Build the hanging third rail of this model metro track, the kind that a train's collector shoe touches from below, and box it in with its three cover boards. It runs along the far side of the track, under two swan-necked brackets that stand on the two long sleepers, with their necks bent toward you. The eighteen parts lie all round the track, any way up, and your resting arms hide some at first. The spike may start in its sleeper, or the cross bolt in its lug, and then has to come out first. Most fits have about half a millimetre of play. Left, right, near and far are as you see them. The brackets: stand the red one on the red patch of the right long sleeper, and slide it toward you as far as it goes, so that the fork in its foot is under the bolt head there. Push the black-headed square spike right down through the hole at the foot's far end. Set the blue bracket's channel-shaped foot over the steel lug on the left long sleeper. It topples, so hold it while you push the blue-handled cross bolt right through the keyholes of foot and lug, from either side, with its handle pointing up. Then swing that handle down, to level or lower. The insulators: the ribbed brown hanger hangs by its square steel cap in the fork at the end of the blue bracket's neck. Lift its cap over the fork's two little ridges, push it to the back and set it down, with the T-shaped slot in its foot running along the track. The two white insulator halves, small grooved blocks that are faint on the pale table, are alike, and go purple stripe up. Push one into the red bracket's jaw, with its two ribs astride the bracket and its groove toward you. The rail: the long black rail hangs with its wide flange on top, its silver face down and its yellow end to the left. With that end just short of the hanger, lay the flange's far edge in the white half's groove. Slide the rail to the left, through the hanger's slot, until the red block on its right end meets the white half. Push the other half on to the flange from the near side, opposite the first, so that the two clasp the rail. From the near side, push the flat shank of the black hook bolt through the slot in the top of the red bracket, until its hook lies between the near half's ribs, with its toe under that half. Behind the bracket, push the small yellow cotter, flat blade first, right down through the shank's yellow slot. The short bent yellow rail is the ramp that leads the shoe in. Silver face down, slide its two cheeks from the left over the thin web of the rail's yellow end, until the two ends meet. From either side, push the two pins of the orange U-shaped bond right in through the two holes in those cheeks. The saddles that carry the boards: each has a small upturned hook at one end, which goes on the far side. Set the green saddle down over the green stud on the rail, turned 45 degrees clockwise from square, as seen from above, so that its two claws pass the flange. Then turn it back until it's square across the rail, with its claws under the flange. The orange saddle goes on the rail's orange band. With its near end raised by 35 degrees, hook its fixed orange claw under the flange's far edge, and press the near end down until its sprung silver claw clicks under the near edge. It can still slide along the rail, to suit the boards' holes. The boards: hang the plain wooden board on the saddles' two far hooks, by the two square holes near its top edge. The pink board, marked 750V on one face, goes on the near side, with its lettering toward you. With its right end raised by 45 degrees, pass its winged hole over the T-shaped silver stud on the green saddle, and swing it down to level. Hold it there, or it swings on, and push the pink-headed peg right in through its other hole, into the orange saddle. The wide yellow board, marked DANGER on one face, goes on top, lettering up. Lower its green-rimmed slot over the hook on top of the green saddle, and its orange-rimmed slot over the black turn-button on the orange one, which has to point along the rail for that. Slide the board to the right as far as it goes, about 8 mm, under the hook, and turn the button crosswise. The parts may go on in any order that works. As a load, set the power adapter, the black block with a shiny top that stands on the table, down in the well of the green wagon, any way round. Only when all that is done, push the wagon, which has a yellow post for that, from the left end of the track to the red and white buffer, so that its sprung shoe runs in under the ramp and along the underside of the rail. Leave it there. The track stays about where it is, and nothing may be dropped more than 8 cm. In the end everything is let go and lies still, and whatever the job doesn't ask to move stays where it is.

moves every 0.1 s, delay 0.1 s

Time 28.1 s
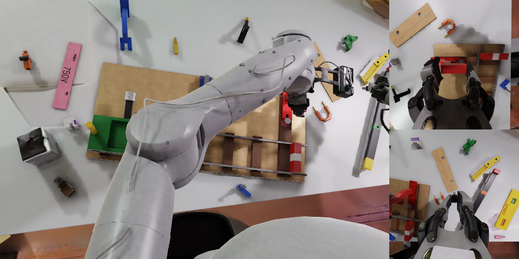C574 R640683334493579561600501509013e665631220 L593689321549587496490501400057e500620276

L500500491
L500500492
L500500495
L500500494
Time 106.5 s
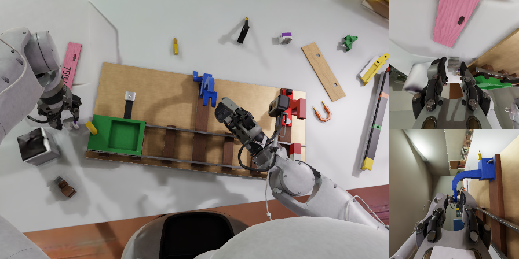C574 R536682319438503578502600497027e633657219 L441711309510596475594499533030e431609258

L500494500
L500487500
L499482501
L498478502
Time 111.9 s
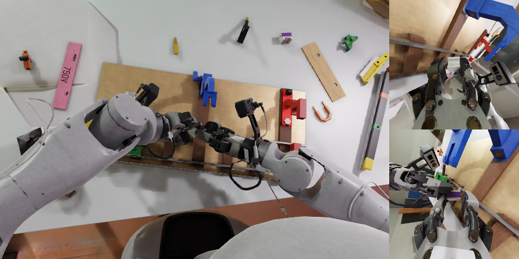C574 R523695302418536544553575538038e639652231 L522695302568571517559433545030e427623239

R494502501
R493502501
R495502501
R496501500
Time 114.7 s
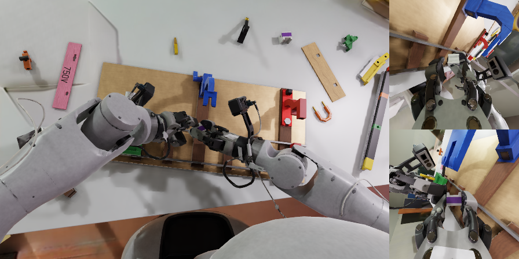C574 R520696303418536544553575539032e637653233 L517690301569571516559433546039e424619237

L486487498
L496496500
hold
hold
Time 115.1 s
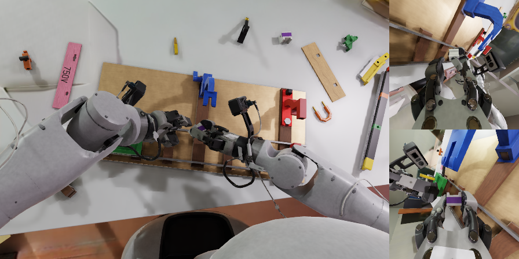C574 R520696303418536544553575539032e637653233 L514687300568571516559433546039e422616234

hold
Le504512492
Le509524485
Le512529481
Le515530480
L499503498e518532479
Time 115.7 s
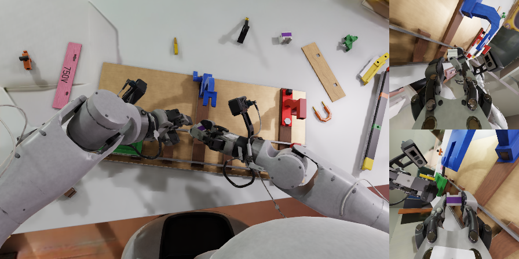C574 R520696303418536544553575539032e637653233 L515686301569571517559432544039e425623230

L497505496e522534477
L495505498e525535476
L493504499498497501500e528535476
L492504499498497501500e531534477
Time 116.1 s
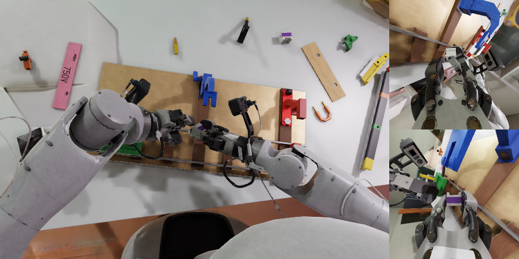C574 R520696303418536544553575539032e637653233 L516686300569571516560433543039e432634224

L493503500499497500500e534533478
L493504500498497500500e536532480
L493504499497497501500
L493503499498497501500
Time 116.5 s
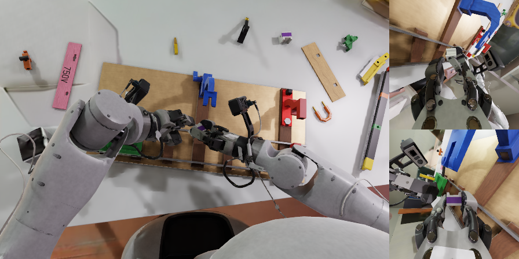C574 R520696304418536544553575539032e637653233 L516686301569570516559432544039e439642219

L494503498
L497503498
L497502500
L497502501
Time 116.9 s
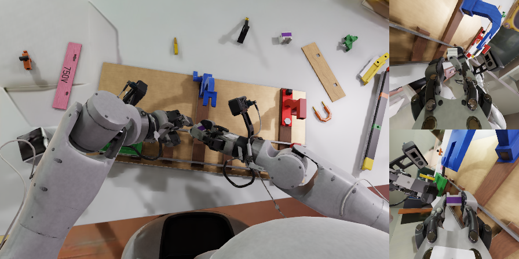C574 R520696304418536544553575539032e637653233 L515686300569570516558433546039e442644217

L498502500
L499502500
L499501500
hold
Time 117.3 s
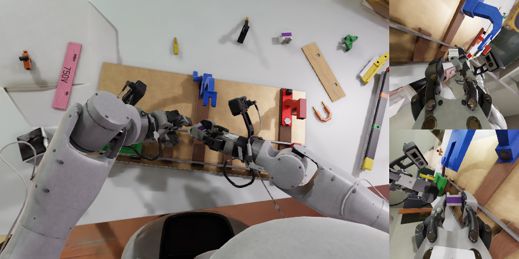C574 R520696304418536544553575539032e637653233 L514687300568571516559433546039e443644217

hold
R507499498 L493496497501501500500
R514497496501500499490 L487492495502501499500
R526498497505504495490 L476490491510502498500
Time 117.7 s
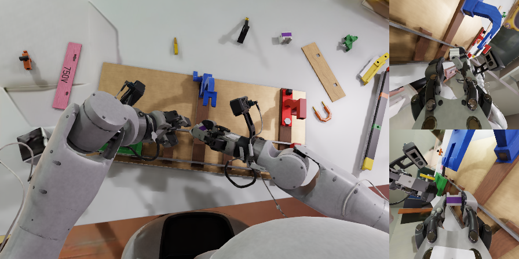C574 R522696303418536544553575539032e638652232 L513686300569570517558432545039e442643215

R534498498508507491490 L469490486517505496500
R543499496509511487490 L458494480520507497508
R550499496510514485490 L452495477523508498508
R552499494509515485490 L449497475523510502511
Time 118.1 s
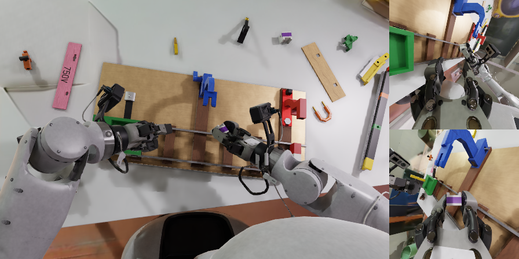C574 R538695304431542559570560539032e647648226 L500680295576559528556419517044e436637201

R553500494507516485490 L448499474522512506507
R552499494506516484490 L449501475520514510510
R552499494505517484490 L449504476518514514507
R551499495505517485490e506494477 L450507477514515518510
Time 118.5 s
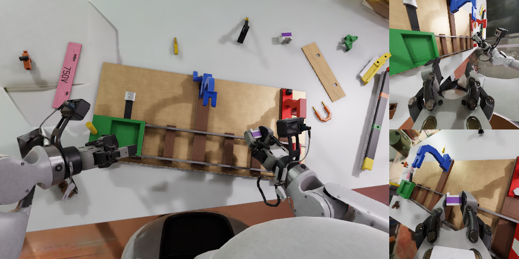C574 R561694302460548578590537524032e654643218 L479679285577555531563426477056e432628189

R551500495504517484490e502497477 L450510476511516521507
R547500497503516486490 L452514478507516523510
R540499500502514488490 L453519478503515524507
R530499508502511490490 L456523479500516524505
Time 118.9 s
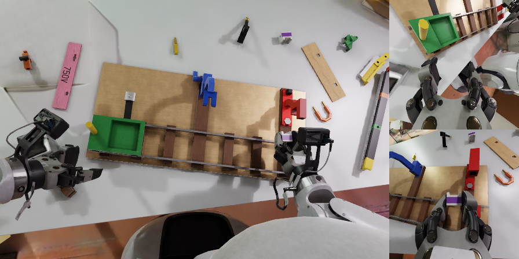C574 R582694302491548587599513502032e655642211 L459685276564573524573453450068e429621185

R520500512501509492490 L458527480498515524500e489486505
R512502515500507495490e477515483 L465526484496514521500e488486508
R505502516499504499490 L471526484494512519500
R501501513 L480523489496508512500
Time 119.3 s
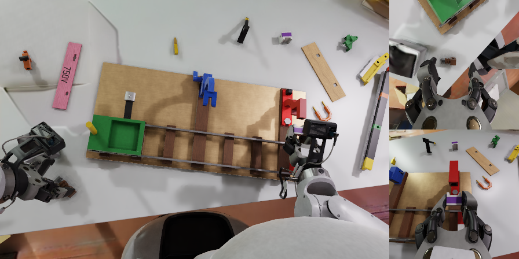C574 R590693307506547588600503492032e647647203 L442695269539591510573476436071e425616187

R500499512e488507495 L488519494498504505500e494494506
R500500506e486507487 L495514498e492491506
L499510498
R500502498 L501506499
